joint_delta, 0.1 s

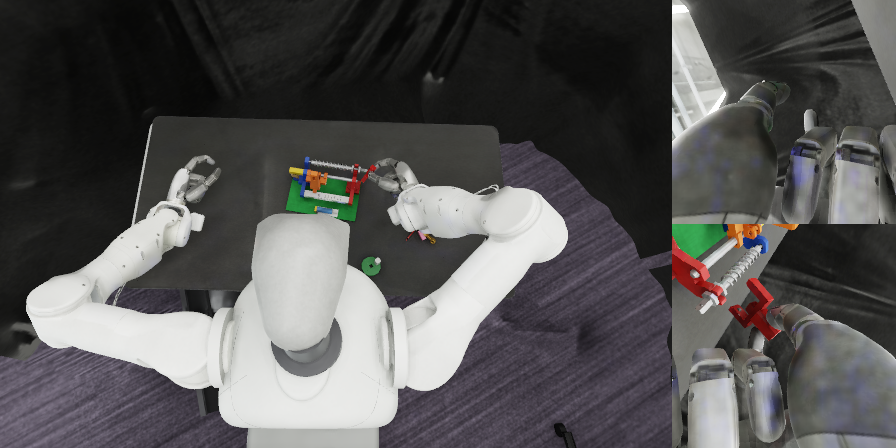R joints 129 -41 -74 112 23 -33 23, 477 -169 179, 35 81 -47, -69 56 46, 13, tips -35 -88 192, -34 -108 192, -17 -77 100, 3 -78 93, 23 -84 83. L joints 82 -77 -23 99 -16 -24 22, 491 276 185, 52 -84 -18, 77 55 -34, 30, tips -45 75 198, -43 113 198, -20 75 101, 1 77 96, 18 80 85. Camera -9 -42 1240, 30 -2 -95, -2 -100 1

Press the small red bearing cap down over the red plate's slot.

R493504500490485504506487 L500500500500500500500502t500500500i500500500r500500500l500500500
